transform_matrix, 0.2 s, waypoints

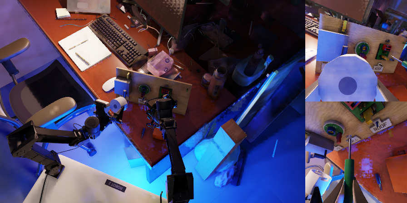R 389 -49 166, 48 52 -71, -14 -76 -64, 15. L 355 123 153, 97 -17 -14, -12 -94 31, 71. Camera -153 -269 1244, 47 19 -86, 37 -93 0
right matrix: 0.867 -0.136 0.479 0.389 -0.404 -0.755 0.516 -0.049 0.292 -0.641 -0.710 0.166; gripper: 0.015
left matrix: 0.185 -0.124 0.975 0.355 0.284 -0.943 -0.174 0.123 0.941 0.310 -0.139 0.153; gripper: 0.071

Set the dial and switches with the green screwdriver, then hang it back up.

right matrix: 0.854 -0.180 0.488 0.387 -0.487 -0.608 0.627 -0.062 0.183 -0.773 -0.607 0.174; gripper: 0.000
left matrix: 0.080 0.068 0.994 0.363 0.378 -0.925 0.033 0.094 0.922 0.373 -0.100 0.161; gripper: 0.030
